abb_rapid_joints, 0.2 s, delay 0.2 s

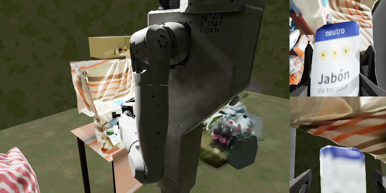R joints 6 -36 29 100 -117 -25 11, 483 -61 122, 57 82 -2, -8 3 -100, 87. L joints -16 14 -25 -106 97 23 0, 442 -55 123, 65 -76 -7, 8 -2 100, 57. Torso joints -60. Base. Head 0 54. Camera -455 701 644, 66 -67 -34, -71 -71 0
T_ROB_R: MoveAbsJ [5.6,-36.1,29.5,100.2,-116.7,-25.0,11.5], vmax, fine, tool0;
T_ROB_R: g_MoveTo 87.5;
T_ROB_L: MoveAbsJ [-16.0,14.1,-24.5,-105.6,96.5,22.7,0.4], vmax, fine, tool0;
T_ROB_L: g_MoveTo 56.8;
Set_torso [-59.8];
Set_base [0.0,0.0,0.0];
Set_head [0.0,54.3];

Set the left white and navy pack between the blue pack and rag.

T_ROB_R: MoveAbsJ [4.7,-35.1,30.0,99.4,-116.4,-24.9,10.9], vmax, fine, tool0;
T_ROB_R: g_MoveTo 88.1;
T_ROB_L: g_MoveTo 15.5;
